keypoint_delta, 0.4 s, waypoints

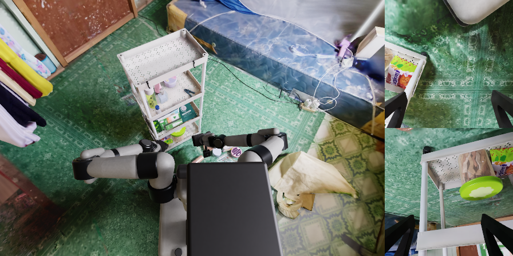R 45 1185 542, -24 82 52, -95 -7 -31, 72. L -197 1136 406, -3 100 1, -55 -1 -83, 89. Camera 1494, 0 89 46, 100 0 0

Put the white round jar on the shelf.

R530567495529502494507504512 L500500500
